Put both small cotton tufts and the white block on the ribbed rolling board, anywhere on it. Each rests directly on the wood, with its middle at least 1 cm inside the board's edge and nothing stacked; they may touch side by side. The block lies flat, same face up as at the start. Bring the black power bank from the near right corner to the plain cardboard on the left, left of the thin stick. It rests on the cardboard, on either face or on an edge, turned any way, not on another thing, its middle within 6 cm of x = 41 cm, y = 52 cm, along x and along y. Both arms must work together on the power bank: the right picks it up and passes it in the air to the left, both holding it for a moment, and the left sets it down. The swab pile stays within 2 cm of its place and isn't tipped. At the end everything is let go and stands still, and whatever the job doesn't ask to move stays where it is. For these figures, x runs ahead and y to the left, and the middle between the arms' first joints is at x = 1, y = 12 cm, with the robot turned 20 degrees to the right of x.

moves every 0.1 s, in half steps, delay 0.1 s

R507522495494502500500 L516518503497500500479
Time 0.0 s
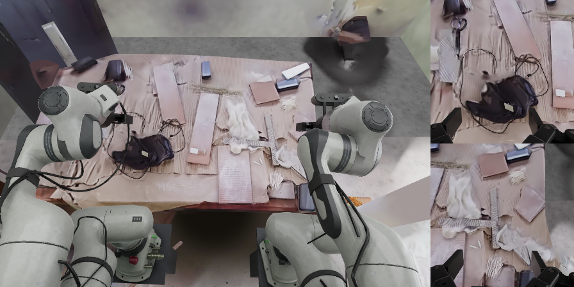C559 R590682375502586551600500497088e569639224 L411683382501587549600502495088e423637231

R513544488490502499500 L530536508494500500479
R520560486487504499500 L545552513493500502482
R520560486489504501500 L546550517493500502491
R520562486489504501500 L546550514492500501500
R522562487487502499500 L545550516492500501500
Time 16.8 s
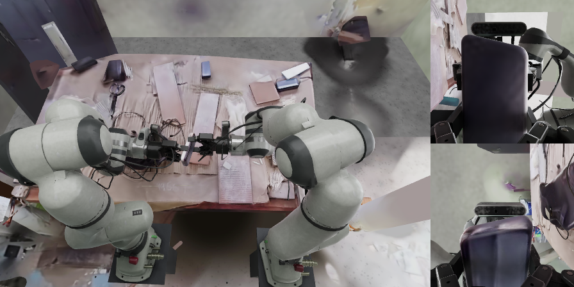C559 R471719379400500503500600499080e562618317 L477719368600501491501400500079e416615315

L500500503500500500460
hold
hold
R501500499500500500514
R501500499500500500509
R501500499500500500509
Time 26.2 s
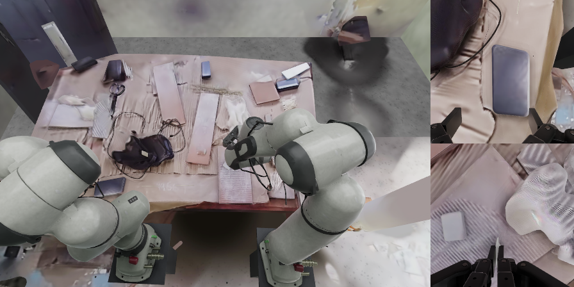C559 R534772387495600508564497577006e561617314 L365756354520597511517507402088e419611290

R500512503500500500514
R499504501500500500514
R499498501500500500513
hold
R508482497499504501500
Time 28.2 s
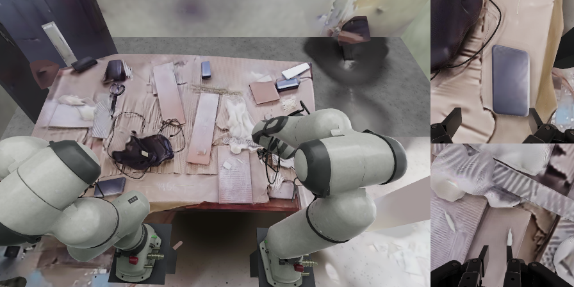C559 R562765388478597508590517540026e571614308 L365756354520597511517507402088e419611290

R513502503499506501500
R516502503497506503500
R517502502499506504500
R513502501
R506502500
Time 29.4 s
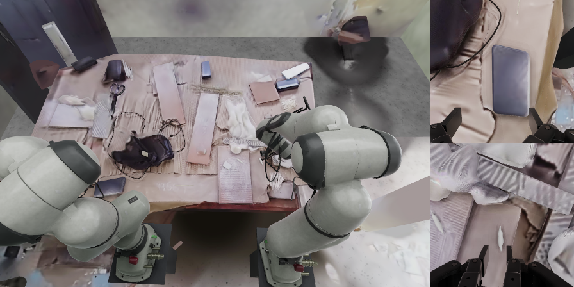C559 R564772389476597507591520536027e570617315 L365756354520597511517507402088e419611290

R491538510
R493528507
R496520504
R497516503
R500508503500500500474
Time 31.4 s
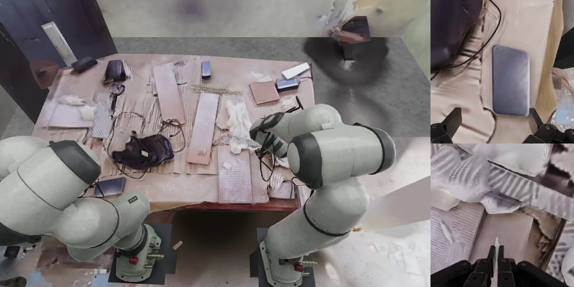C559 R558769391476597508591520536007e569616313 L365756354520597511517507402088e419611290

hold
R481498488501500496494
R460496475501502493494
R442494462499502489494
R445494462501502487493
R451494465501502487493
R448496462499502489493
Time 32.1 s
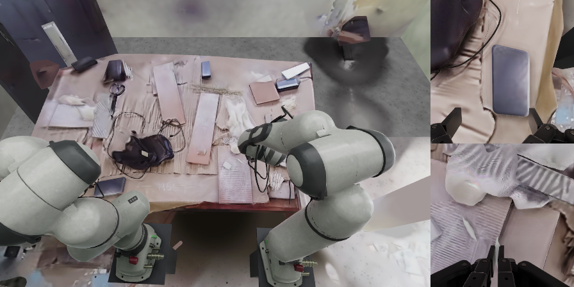C559 R546768383484598508593512535007e567615308 L365756354520597511517507402088e419611290

R445498462499502489493
R447500466501502487493
R462518477502502489493
R478534486501502490493
R496536499500502494493
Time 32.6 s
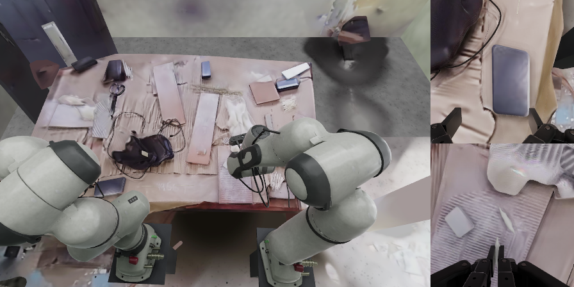C559 R534771375494599508594503534007e564614306 L365756354520597511517507402088e419611290

R498526506
R498506506500500500514
R499500501500500500514
R500500500500500500513
hold
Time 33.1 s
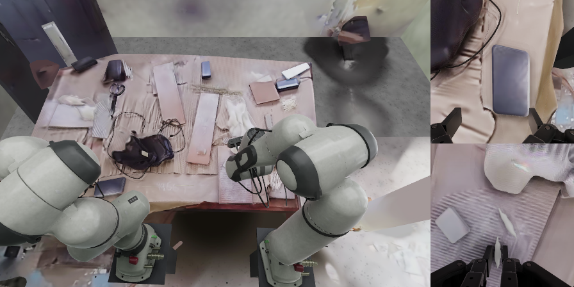C559 R534774376495600508594502533021e562616310 L365756354520597511517507402088e419611290

R501478499
R503456497
R510424504500500500540
R516412512500500500540
R524408527499500499540
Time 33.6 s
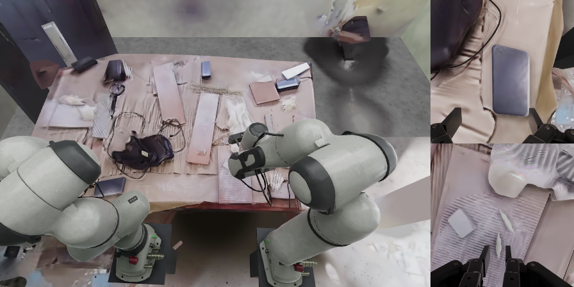C559 R535761378494599509594503534033e568613300 L365756354520597511517507402088e419611290

R527410532499500499540
R525422533500500497540
R521432527500500497537
R512466513499500499528
R506490505499500499519
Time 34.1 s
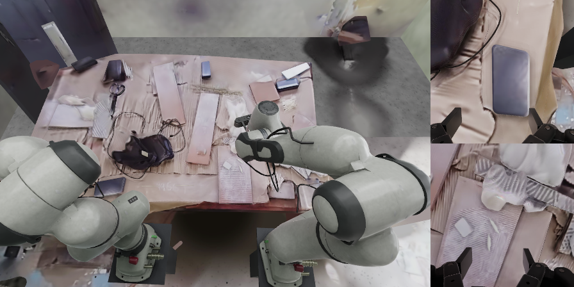C559 R540742385495599509594502533079e575611287 L365756354520597511517507402088e419611290

R503506497500500500510
hold
hold
hold
hold
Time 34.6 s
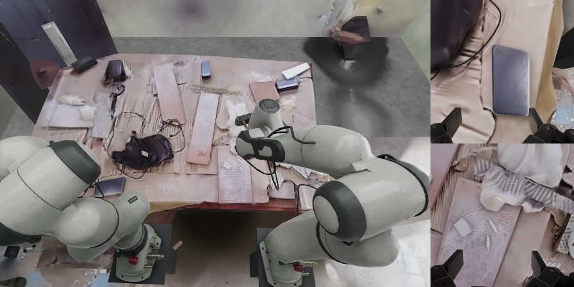C559 R540743385495600508594502534089e576611287 L365756354520597511517507402088e419611290

hold
hold
hold
hold
hold
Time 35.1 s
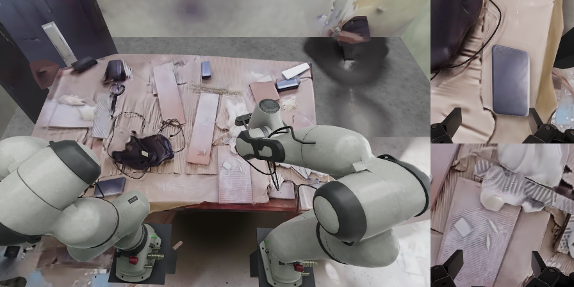C559 R540743385495599508594502533089e576611287 L365756354520597511517507402088e419611290

hold
hold
hold
hold
hold
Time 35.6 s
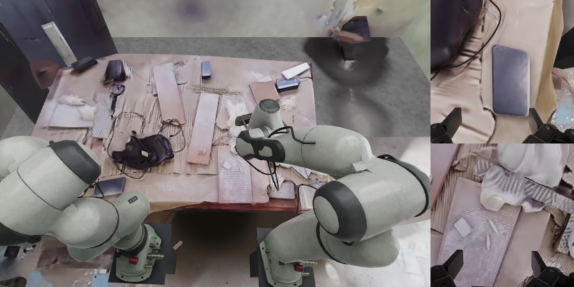C559 R541743385495599508594502533089e576611287 L365756354520597511517507402088e419611290

done
